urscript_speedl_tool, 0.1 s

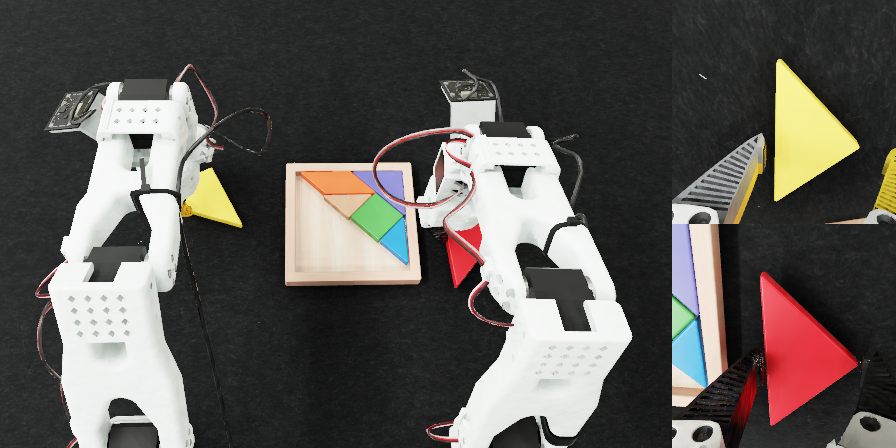R 132 519 240, -1 100 2, 99 1 12, 47. L -116 515 276, -1 100 0, 29 1 96, 56. Camera 540, 3 90 43, 100 -3 0

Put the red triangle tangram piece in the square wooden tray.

speedl(in_tool([0.012, 0.002, -0.009, -0.01, 0.08, 0.00]), a=5) # right
rq_move(154) # right
speedl(in_tool([0.000, 0.000, 0.000, 0.00, 0.00, 0.00]), a=5) # left
rq_move(124) # left
